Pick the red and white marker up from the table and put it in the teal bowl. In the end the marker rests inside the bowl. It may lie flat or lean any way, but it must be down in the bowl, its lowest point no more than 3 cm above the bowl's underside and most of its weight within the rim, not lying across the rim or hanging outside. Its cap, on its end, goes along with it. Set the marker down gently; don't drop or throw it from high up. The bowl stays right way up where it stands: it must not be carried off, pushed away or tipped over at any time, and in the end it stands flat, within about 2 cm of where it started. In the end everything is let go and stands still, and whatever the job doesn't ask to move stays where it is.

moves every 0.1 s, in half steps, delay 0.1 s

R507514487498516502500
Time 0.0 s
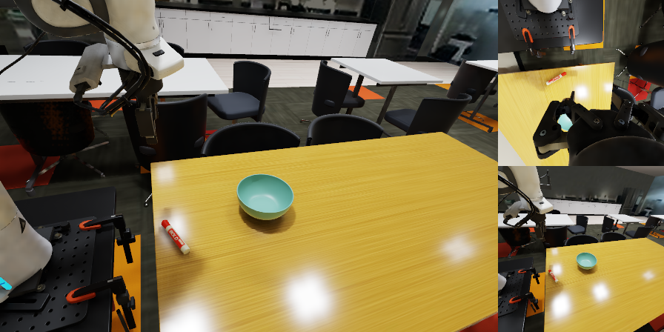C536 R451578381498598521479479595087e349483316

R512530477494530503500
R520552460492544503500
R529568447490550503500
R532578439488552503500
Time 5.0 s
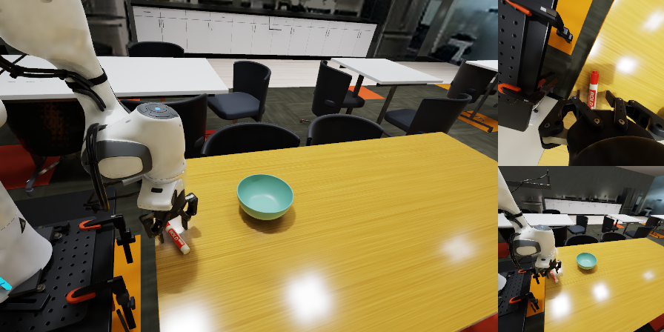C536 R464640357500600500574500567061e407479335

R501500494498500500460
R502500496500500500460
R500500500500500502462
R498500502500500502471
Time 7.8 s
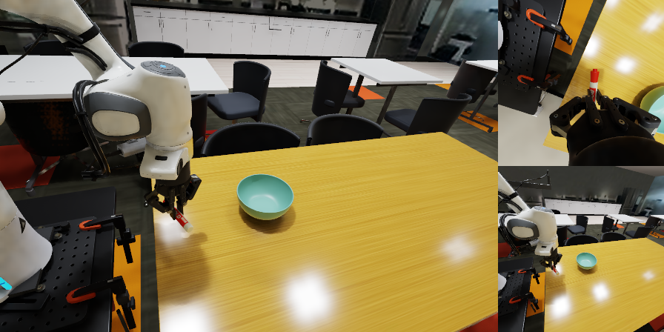C536 R467621358499600500574501567018e385475338

hold
hold
hold
hold
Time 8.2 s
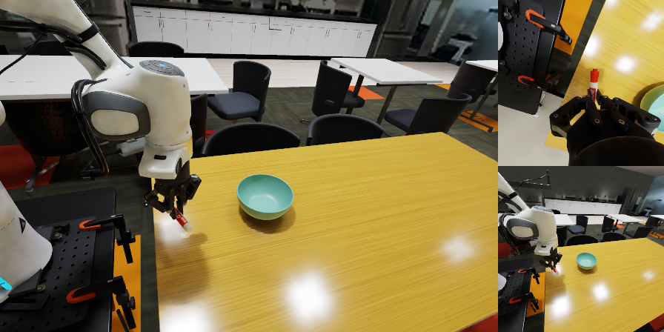C536 R467621358500600500575500566018e385475338

R525494514
R549486528
R572482539
R587484548
R593490550
R595496551
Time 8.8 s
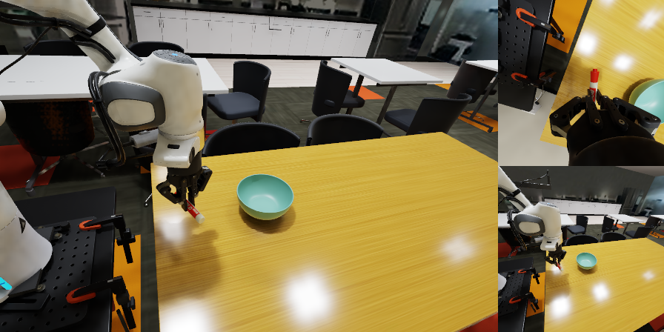C536 R475616362502600499575499566018e388476338

R599502553
R597504553
R599508553
R600512555
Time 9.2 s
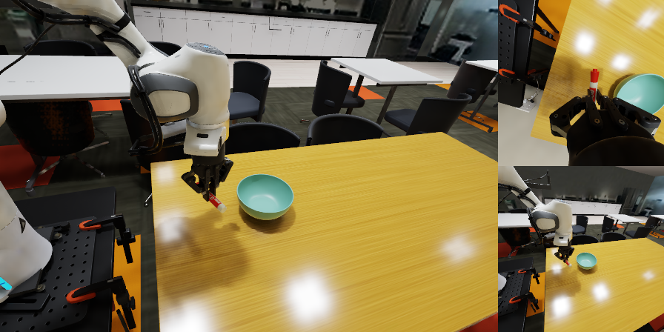C536 R488614369502600500575499566018e398477338

R597514553
R600518555
R600522557
R596526555
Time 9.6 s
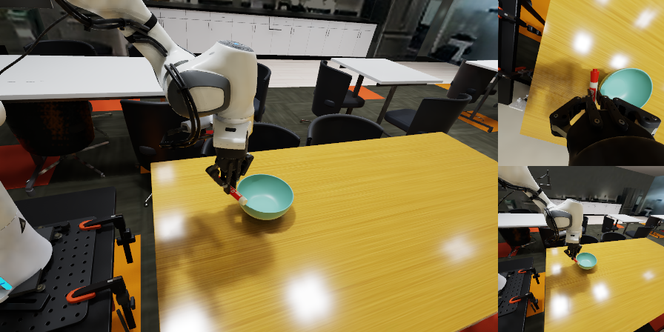C536 R500613376502600500575499566018e409480338

R596536555
R597544553
R591546546
R584562540
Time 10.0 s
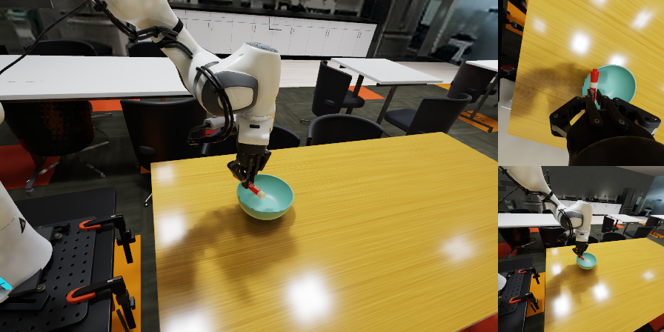C536 R512614384501600501575498566018e421485338

R576572535
R561570528
R544574518
R529570509
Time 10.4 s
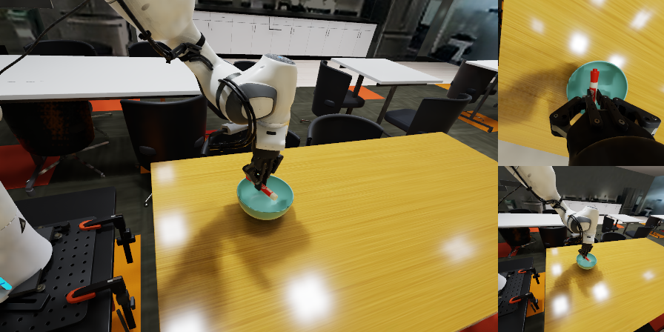C536 R521620388500600502575499566018e430492340

R520564504
R516558502
R516552502
R516548504
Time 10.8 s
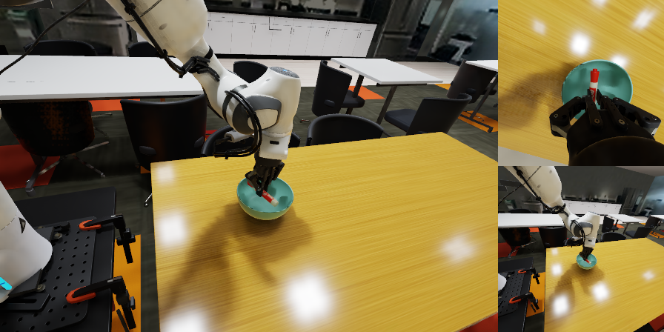C536 R522626389498600501575501566018e435496341

R518546504
R518546504
R516546504
R516542504
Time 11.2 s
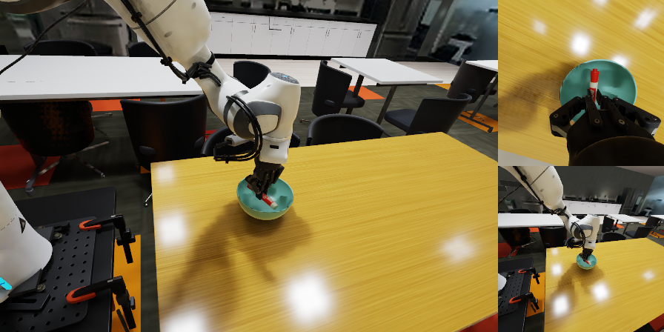C536 R522629389498600501575501566018e437497342

R516538504
R516532504
R516528502
R514526503
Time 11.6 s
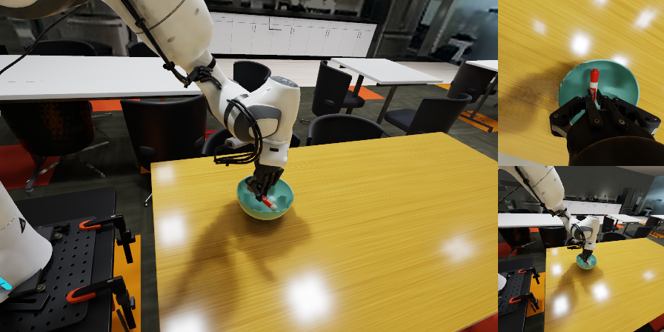C536 R522631389498600501575501566018e438498342

R514526503
R512524503
R508518503
R506510501
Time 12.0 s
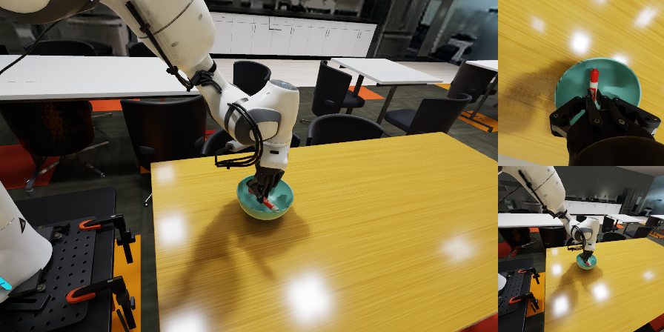C536 R523633389499600500575501567018e439500343

hold
hold
R498494498
R496496498
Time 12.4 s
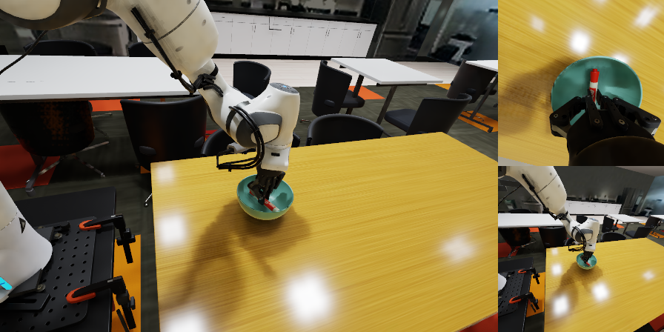C536 R524635390499600500575501567018e440501343

R496496498
R496496498
R496496498
R496496498
R496496498
R496496498
R496496498500500500524
R496496498500500500524
R496496498500500500524
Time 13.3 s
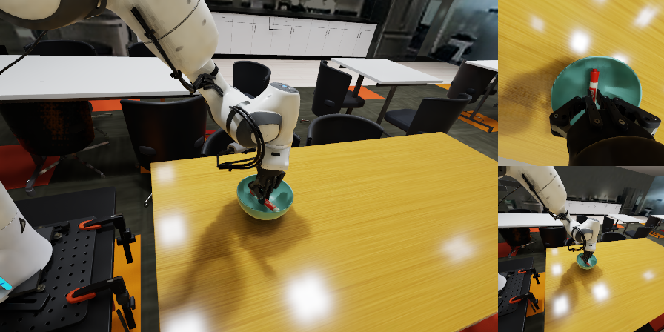C536 R525634390500600500575501567022e440501343

R494498499500500500516
R494500499500500500507
R494502499
R494502499
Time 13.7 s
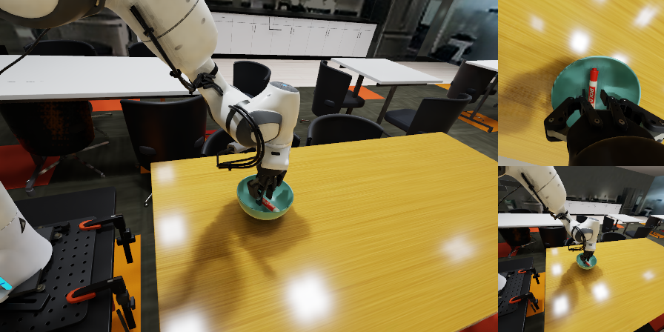C536 R524634390500600500575500567042e440500343

hold
hold
hold
hold
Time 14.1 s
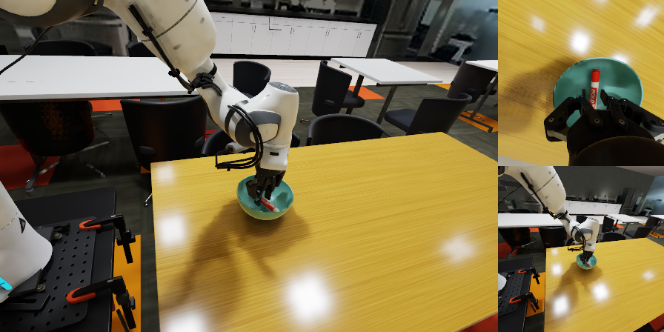C536 R524634389499600499575501567042e439500343

hold
R502474502502500500514
R502448500500500500514
R502406500500500500529
R496374500500500502520
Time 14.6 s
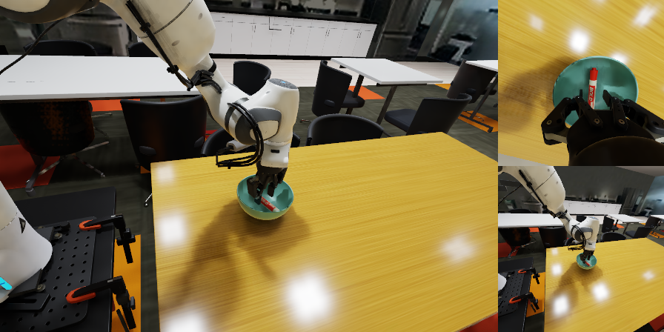C536 R525631390501600500575499567054e437498343

R488356499501500506532
R484348499501498506524
R484392499503496508516
R486438499503496508507
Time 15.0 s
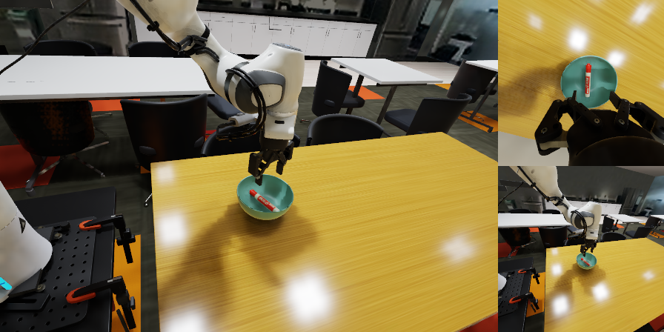C536 R525611389504600498576498565084e430492342

R488480501503496510500
R490504501503496510500
R490508503505496510500
R492506505505496510500
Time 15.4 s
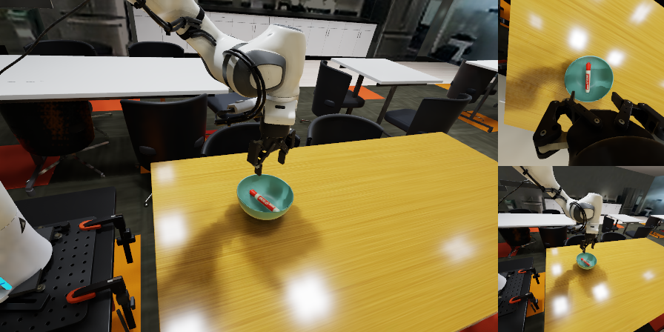C536 R525605389504600498576499565087e426489342

R496504504505496508500
R501504506503496506500
R505502506
R509500507
